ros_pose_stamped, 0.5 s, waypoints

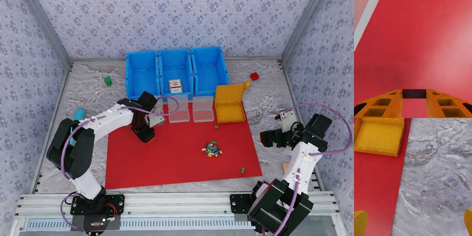R 239 -384 136, 64 16 -75, 23 -97 -1, 94. L 270 128 52, 8 -11 -99, -78 -63 1, 22. Camera -169 -5 950, 50 0 -86, -1 -100 -1
right_pose: {position: {x: 0.2388, y: -0.3843, z: 0.1356}, orientation: {x: -0.929, y: -0.106, z: -0.352, w: 0.044}}
right_gripper: {position: 0.0938}
left_pose: {position: {x: 0.2702, y: 0.1280, z: 0.0524}, orientation: {x: 0.900, y: -0.430, z: 0.061, w: 0.033}}
left_gripper: {position: 0.0225}

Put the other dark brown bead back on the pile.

right_pose: {position: {x: 0.2386, y: -0.3842, z: 0.1354}, orientation: {x: -0.929, y: -0.105, z: -0.351, w: 0.044}}
right_gripper: {position: 0.0936}
left_pose: {position: {x: 0.2217, y: -0.0596, z: 0.0545}, orientation: {x: 0.901, y: -0.428, z: 0.060, w: 0.031}}
left_gripper: {position: 0.0174}
